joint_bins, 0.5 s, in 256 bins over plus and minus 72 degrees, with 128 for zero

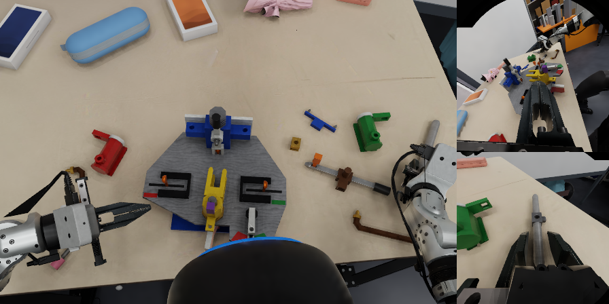R joints -6 -53 2 12 67 15 -29, 312 -397 21, 71 -49 -50, -57 -82 -1, 32. L joints -88 91 -129 -1 -67 -67 -40, 230 124 175, 22 -96 -19, -91 -14 -38, 0. Camera 37 23 696, 46 -5 -89, -11 -99 0

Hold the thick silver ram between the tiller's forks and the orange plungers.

121 130 130 140 125 127 134 0 128 128 128 128 128 128 128 0
